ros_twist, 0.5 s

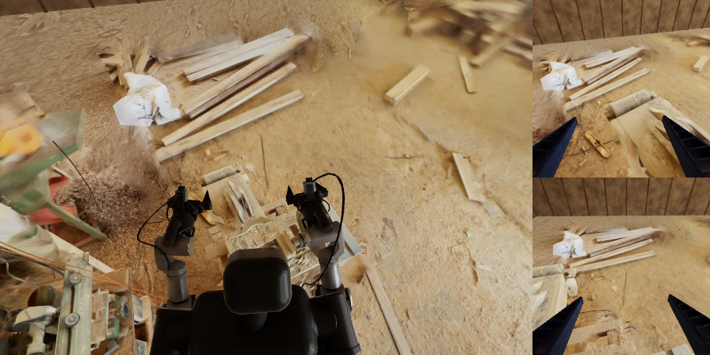R 538 -225 184, 95 14 -27, 14 -99 1, 103. L 540 221 192, 96 -14 -24, -15 -99 -1, 103. Camera -117 -41 1228, 56 -3 -83, -8 -100 -2

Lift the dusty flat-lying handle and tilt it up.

right_twist: {linear: {x: -0.012, y: 0.103, z: -0.023}, angular: {x: -0.09, y: 0.15, z: 0.21}}
right_gripper: {position: 0.054}
left_twist: {linear: {x: -0.026, y: 0.001, z: -0.022}, angular: {x: -0.23, y: 0.31, z: -0.14}}
left_gripper: {position: 0.044}
